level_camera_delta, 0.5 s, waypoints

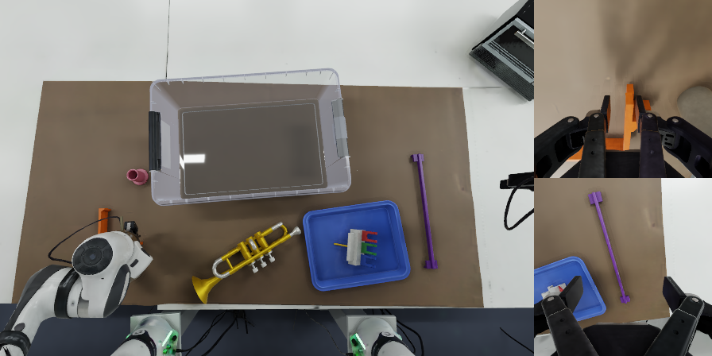R 609 588 52, 0 100 0, 98 0 -20, 89. L -424 850 -101, -24 97 -3, 7 -1 -100, 30. Camera 891, 1 99 13, 100 -1 0

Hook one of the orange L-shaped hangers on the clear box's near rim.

R500500500500500500500 L495498499501499502470
